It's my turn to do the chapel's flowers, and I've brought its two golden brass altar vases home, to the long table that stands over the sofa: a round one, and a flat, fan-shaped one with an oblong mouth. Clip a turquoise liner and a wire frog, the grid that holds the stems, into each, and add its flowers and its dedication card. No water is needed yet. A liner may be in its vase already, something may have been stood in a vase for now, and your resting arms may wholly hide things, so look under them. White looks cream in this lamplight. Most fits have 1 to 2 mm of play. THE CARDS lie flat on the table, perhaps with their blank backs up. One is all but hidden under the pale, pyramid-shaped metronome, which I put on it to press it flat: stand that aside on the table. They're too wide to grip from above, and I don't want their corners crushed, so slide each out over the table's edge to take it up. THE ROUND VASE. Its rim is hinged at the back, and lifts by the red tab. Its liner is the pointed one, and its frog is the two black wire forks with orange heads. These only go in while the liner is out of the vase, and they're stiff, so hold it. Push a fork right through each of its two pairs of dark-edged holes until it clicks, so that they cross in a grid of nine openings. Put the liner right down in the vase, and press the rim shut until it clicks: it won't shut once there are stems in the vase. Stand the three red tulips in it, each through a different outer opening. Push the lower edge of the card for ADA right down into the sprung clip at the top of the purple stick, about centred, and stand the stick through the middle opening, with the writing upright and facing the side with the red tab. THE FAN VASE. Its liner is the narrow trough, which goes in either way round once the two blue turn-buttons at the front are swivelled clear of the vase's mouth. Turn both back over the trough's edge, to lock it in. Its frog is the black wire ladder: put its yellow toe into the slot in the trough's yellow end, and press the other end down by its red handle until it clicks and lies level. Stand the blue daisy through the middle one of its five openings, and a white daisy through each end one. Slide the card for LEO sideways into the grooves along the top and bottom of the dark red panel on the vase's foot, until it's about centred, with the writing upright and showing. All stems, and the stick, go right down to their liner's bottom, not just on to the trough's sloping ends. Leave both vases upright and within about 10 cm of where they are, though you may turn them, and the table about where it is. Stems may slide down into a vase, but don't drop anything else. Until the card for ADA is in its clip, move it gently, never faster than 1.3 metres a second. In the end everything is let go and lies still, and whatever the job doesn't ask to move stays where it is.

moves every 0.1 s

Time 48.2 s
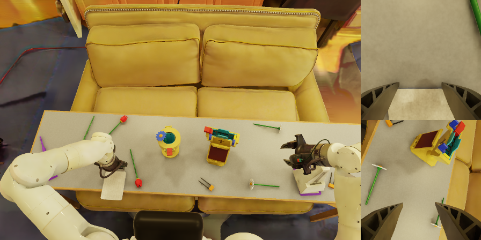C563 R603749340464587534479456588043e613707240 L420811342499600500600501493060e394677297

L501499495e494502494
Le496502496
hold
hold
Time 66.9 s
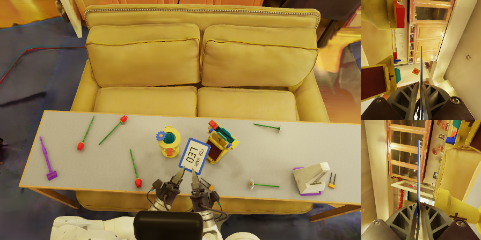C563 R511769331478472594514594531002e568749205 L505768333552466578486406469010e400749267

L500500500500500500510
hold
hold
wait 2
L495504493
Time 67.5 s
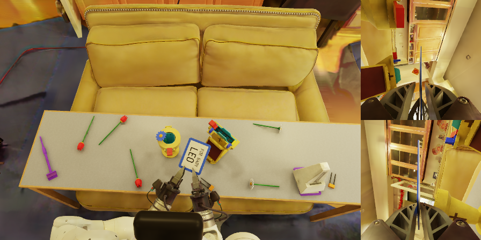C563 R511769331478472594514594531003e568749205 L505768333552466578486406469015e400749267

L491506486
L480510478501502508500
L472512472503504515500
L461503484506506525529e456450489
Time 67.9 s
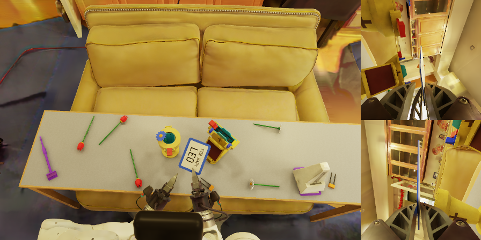C563 R511769331478472594514594531003e569749206 L495772325561472574500406465021e390739263

L455492497508508531529e451429490
R504500499502493495498 L445481513510508533516
R507499498504485490498 L444476516509509533500
R519502499506479483498 L442474521509509532500
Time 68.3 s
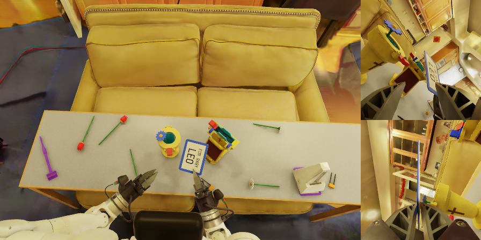C563 R512769329461473588518591536003e579745209 L472767329578497562536422450043e374706257

R524503497507474478498 L443472524510509531500
R535510499506474473498 L442471528511508531500
R541515500505476471498e546458534 L442471530510508531500
R550522502504479469498e536458532 L443472530510508533500
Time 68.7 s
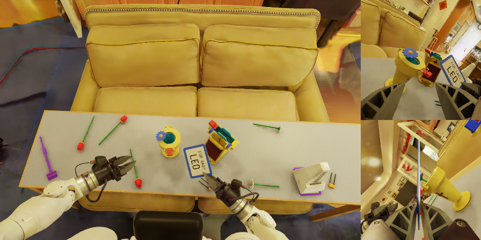C563 R525774327424490565534579551003e601729222 L449757340581526552558452434043e373684245

R557527504503481468498 L444471530511509534500e507473486
R563530507501484467498 L453475526511509532500e506479493
R566530508500487468498 L462480522510508531500
R563526508500491470498e511465521 L477487513507506523500
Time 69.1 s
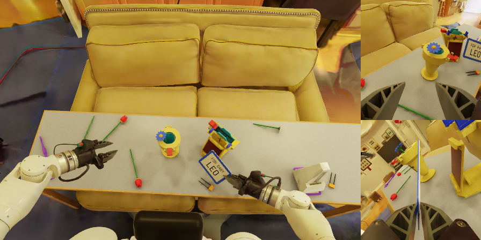C563 R550786327416529546553559561003e611712234 L432750349570552549561490422043e375676241

R560522509500494473498e505477509 L486490509506504516500
R546514508500498480498 L494496503503502508500
R534508508501499486498 L499497501
R517503505501500493498e500497499
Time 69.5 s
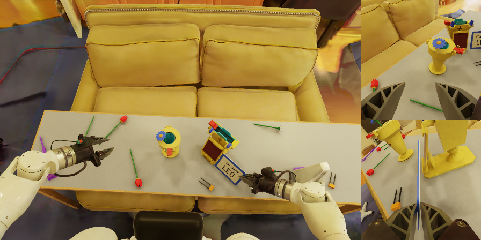C563 R566792329424550541564545563003e612707235 L429748350566557549560500420043e376675240

R506500503
hold
hold
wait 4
R499501504
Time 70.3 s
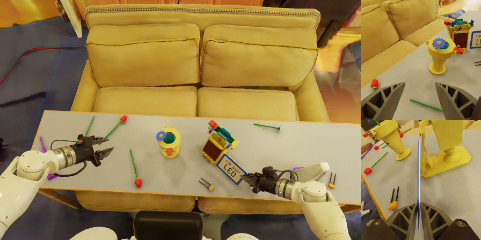C563 R567792329425551542564544563003e612706236 L429748350566557549560500420043e376675240

R498501507
R498502509
R498503509
R498503506
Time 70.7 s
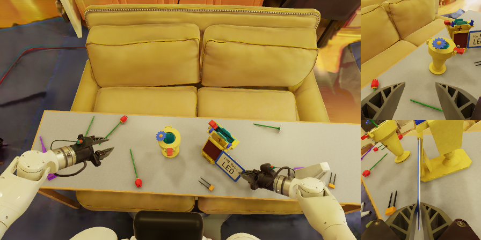C563 R565792333425551542564544563003e613702242 L429748350566557549560500420043e376675240

R498502504e500488517
R497501505e500489516
R495500506e500490516
R495500505e499491515
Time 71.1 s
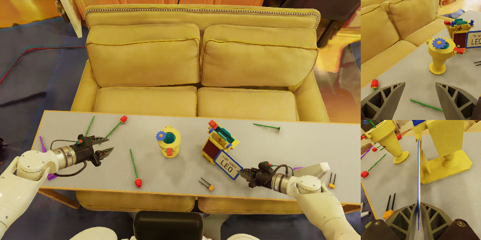C563 R564793335425551542565544563003e614699247 L429748350566557549560500420043e376675240

R496500504
R498501501
hold
hold
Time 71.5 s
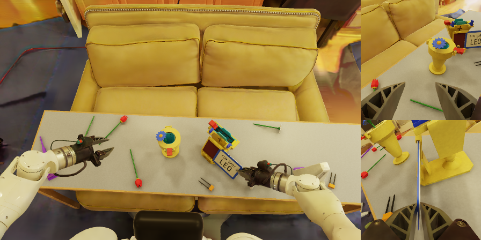C563 R563793336425551542565544563003e613696251 L429748350566557549560500420043e376675240

hold
R494500505e498492516
R488500511e496489525
R486501512
R486501512
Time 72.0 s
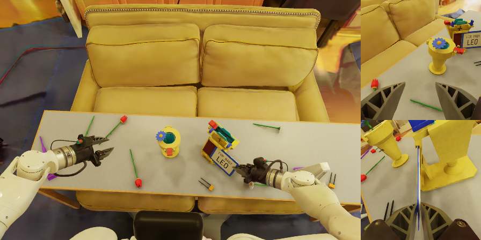C563 R559793340425551542565544562002e612693258 L429748350566557549560500420043e376675240

R486500513
R486500513
R486500513
R486500513
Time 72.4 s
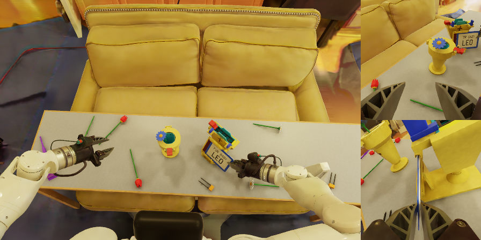C563 R553793345425551542565544562002e611692265 L429748350566557549560500420043e376675240

R486499514
R486499514
R487500514e496504511
R487500514e496504511
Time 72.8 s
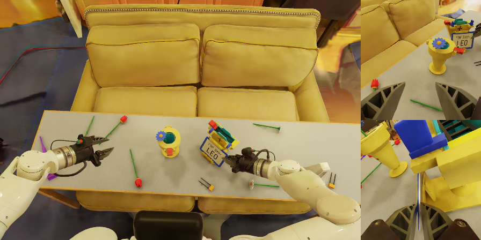C563 R548793351425551542565544563002e609692271 L429748350566557549560500420043e376675240

R493500509
R498500503
hold
hold
R501500501499500500514
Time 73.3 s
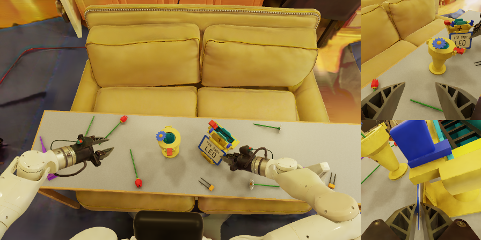C563 R546793352425551542564544563003e608692272 L429748350566557549560500420043e376675240

R501500501499500500513
R501499501500500500509
hold
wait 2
R507495497
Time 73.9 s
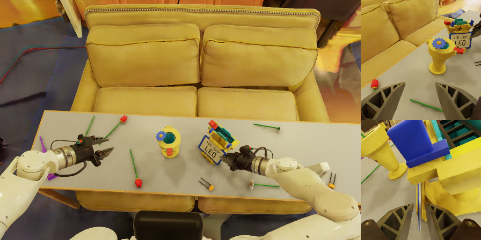C563 R547792352425551541564544562014e608691271 L429748350566557549560500420043e376675240

R514490493
R529490497503496489508
R540490502506492478508
R549488518510492471500e507492476
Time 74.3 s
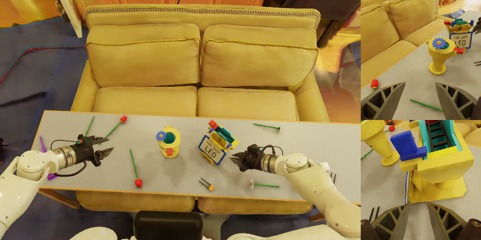C563 R561790351435566538567526569022e611688264 L429748350566557549560500420043e376675240

R553492524512491469500e504495484
R555494533514491469500
R557498536514492470500
R558506538514492470500
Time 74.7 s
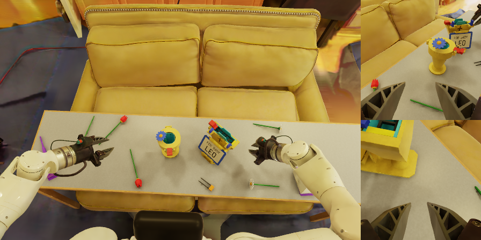C563 R585789363465582545559482579022e610685263 L429748350566557549560500420043e376675240

R556511539514492471500
R552518540514491472500e491504525
R550522542514491473500e490511529
R541522542514491475500
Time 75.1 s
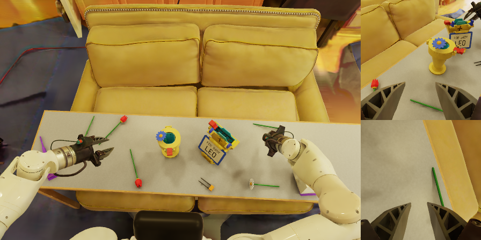C563 R607795381493580559534446577022e606686274 L429748350566557549560500420043e376675240

R536521542514491476500
R525518531510492481500
R518514521507494486500
R508507512504497493500e496512507
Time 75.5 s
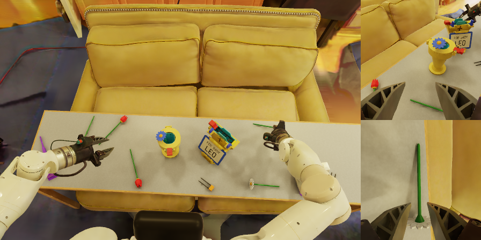C563 R617801392506572569510431571022e601691285 L429748350566557549560500420043e376675240

R502503503e501507500
hold
hold
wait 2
R501507505
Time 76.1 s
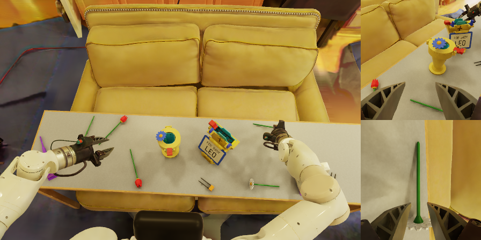C563 R618801393506572570510430571022e602692285 L429748350566557549560500420043e376675240

R501513511
R500515514
R501514515
R501510512
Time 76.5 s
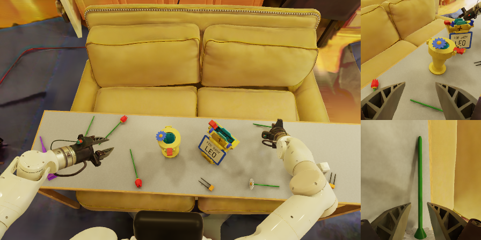C563 R618807398506572569510430571022e597698291 L429748350566557549560500420043e376675240

R500507509
R500503505500500500478
R499501502500499500478
R499500501501500500491
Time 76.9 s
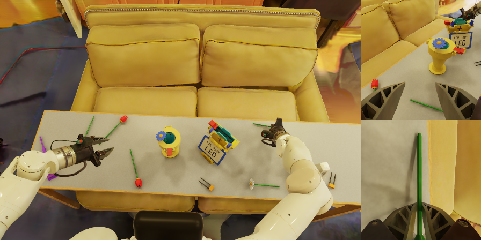C563 R619808400506571570510430571005e596700292 L429748350566557549560500420043e376675240

hold
hold
hold
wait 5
R500490500
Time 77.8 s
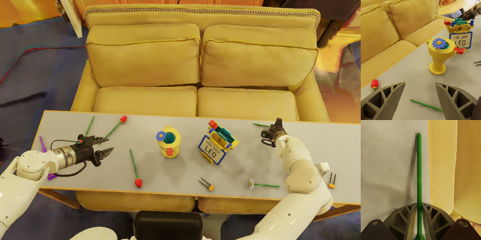C563 R618808400506571570510430571005e596699292 L429748350566557549560500420043e376675240

R500479500
R485461503502490490496
R468450505505479481496
R454446506508474478495e509465484
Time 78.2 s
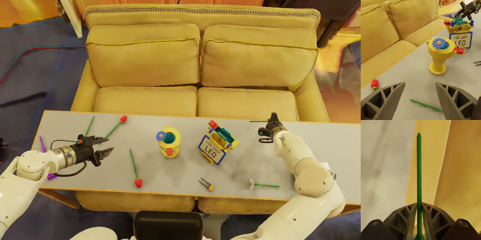C563 R610792402506567574481428567005e598688289 L429748350566557549560500420043e376675240

R455448503509474477495e508470483
R451450502509474479495
R451451502510473479495
R452455499511472478495
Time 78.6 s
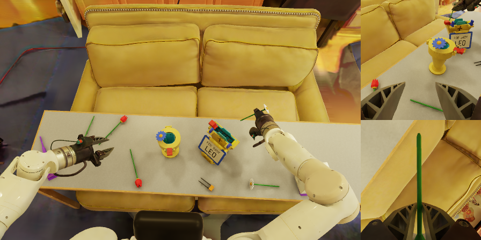C563 R593774403497558581441433545005e599678284 L429748350566557549560500420043e376675240

R452458497512473479495e499479490
R451462494512472480495e500482490
R450464492512472481495
R450469488512472481495
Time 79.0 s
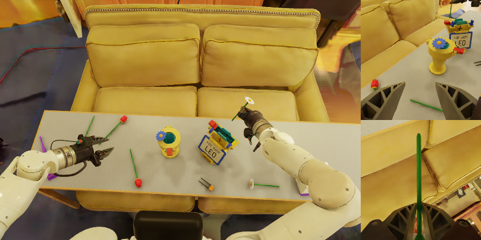C563 R572758402478548585412453504005e598669281 L429748350566557549560500420043e376675240

R449472486512471482496
R451478482511470482496
R452480481511470482495
R456485479510472484495e491488500
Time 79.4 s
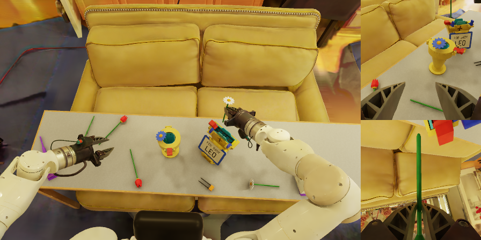C563 R549748396454544577412481458005e592661282 L429748350566557549560500420043e376675240

R460488478508473485496e492490500
R470491483506480489495
R480490490506486492495
R491495496503493496495
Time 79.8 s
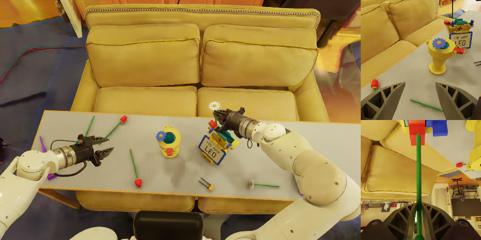C563 R535745388439548563428500430005e589657283 L429748350566557549560500420043e376675240

R499497501
R502498502
R501499502
R501499502
R501498502
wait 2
R501504500
R502509499499500499496
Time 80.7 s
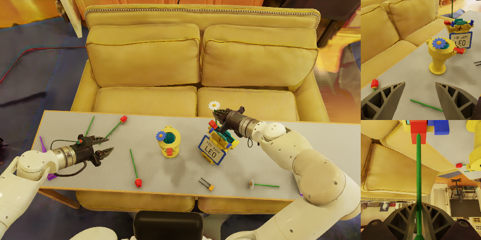C563 R535745388439548563429501430005e589657284 L429748350566557549560500420043e376675240

R502513499
R503513500
R503517499499500499496
R503519498498501498496
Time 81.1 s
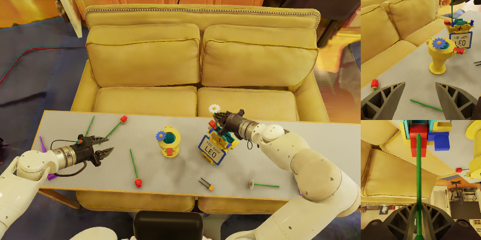C563 R536751388440550562429501430005e588660286 L429748350566557549560500420043e376675240

R503520498
R502520498499500498496
R504528497497500496496
R505533497496501495495
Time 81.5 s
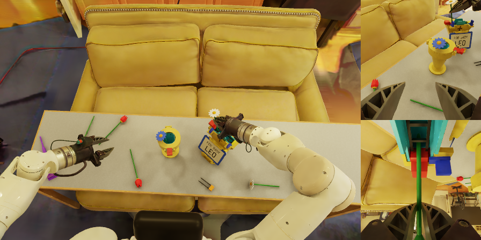C563 R537761387442554561428501430005e587662289 L429748350566557549560500420043e376675240

R505528496497501497495
R505521495
R505517497
R506518496
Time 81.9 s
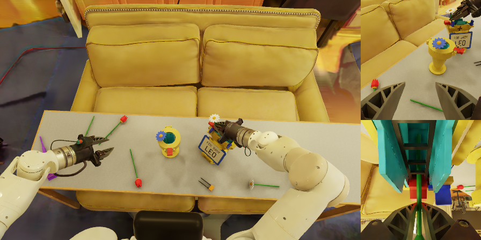C563 R538769385443556560428501430005e587665292 L429748350566557549560500420043e376675240

R505511498
R503504499
R502500500
R502501500
R502501500
R502501500
hold
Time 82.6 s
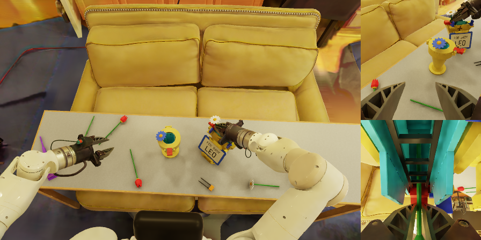C563 R539771385443556560428501431005e587667293 L429748350566557549560500420043e376675240

hold
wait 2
R500500500500500500514
R500500500500500500512
R500500500500500500508
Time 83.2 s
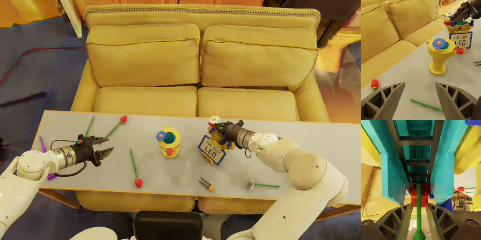C563 R539771385443556560428501431016e587667293 L429748350566557549560500420043e376675240

hold
hold
hold
R505495495
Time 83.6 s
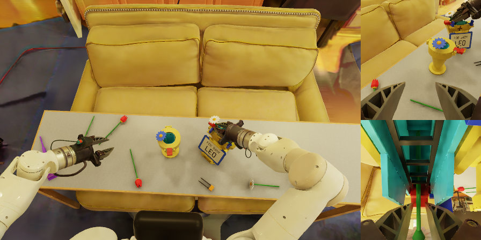C563 R540771384443556560428501431016e587666292 L429748350566557549560500420043e376675240

R510491490
R502476478498493503506
R492463467497487506506
R472463473501482505500
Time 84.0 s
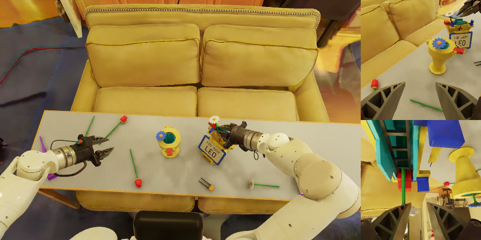C563 R538761375433554551437497422021e590662286 L429748350566557549560500420043e376675240

R452471477504478503500
R439483483506476503500
R436494487507477504500
R436510490506478505500
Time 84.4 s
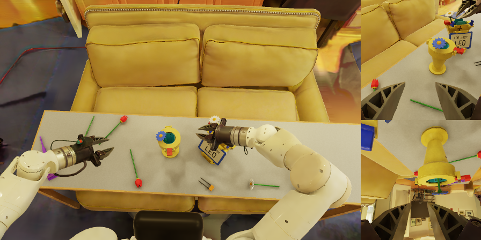C563 R514755369417547531466502406021e585665293 L429748350566557549560500420043e376675240

R437519493507478506500e478539538
R443526496504481506500e477547536
R448526498502484507500
R460519499500489506500
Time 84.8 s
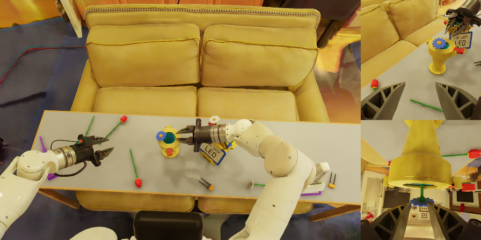C563 R494764368409539512489506401021e577680306 L429748350566557549560500420043e376675240

R471513500498493504500
R486505501499497502500
R494501500
hold
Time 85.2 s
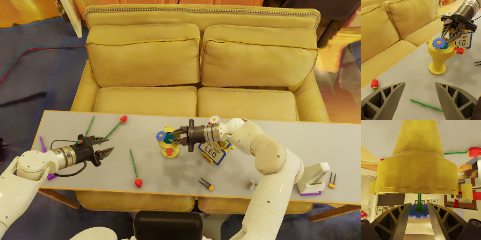C563 R487768368407536507495504400021e572688310 L429748350566557549560500420043e376675240

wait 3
R491502500
R484504500
R481506499
R482507501
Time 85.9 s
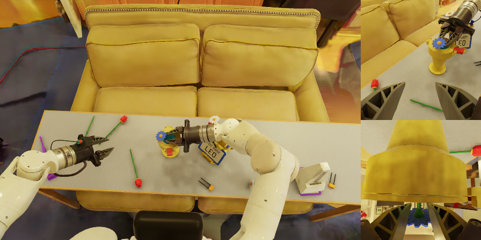C563 R481769368407536506495505400021e569689311 L429748350566557549560500420043e376675240

R485505501
R489504501
R494502501500500500478
R498501500500500500478
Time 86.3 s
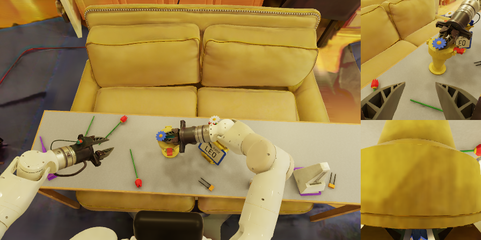C563 R477771368407536506495504400009e567690312 L429748350566557549560500420043e376675240

R500500501500500500491
hold
hold
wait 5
R497491500
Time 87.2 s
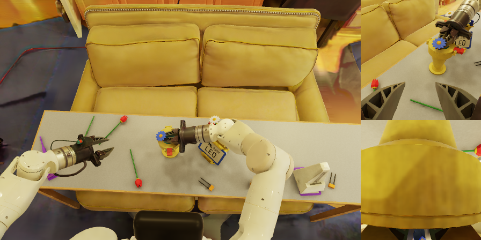C563 R477771369407536506495505400005e567690312 L429748350566557549560500420043e376675240

R495483499
R492470499
R491464499
R489456500
